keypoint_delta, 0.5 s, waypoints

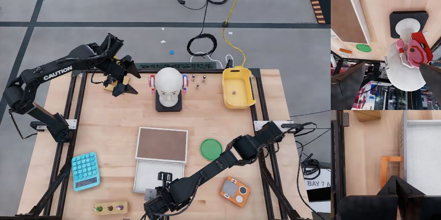R -47 984 47, -38 92 3, 9 1 100, 0. L -128 807 474, 68 71 -15, 9 12 99, 78. Camera 1031, -1 91 40, 100 1 0

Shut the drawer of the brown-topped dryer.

R503506531500500500500500500 L476497451493507505468527498
